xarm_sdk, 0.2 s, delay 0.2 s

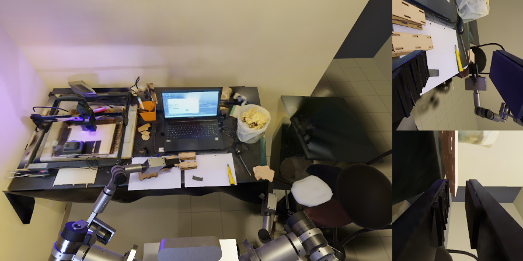R 359 -462 18, 95 -31 -4, 4 -1 100, 16. L 453 75 161, 29 -88 -39, -15 -44 89, 60. Camera -90 -8 1263, 56 -3 -83, -5 -100 1
right.set_servo_cartesian([359.3, -462.3, 18.3, 92.1, 0.1, 72.0])
right.set_gripper_position(185)
left.set_servo_cartesian([452.7, 74.8, 161.0, 113.5, -14.7, 11.9])
left.set_gripper_position(712)

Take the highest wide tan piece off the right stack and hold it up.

right.set_servo_cartesian([357.7, -468.0, 16.8, 91.8, 0.2, 72.6])
right.set_gripper_position(178)
left.set_servo_cartesian([452.8, 74.8, 161.0, 113.4, -14.8, 12.0])
left.set_gripper_position(713)
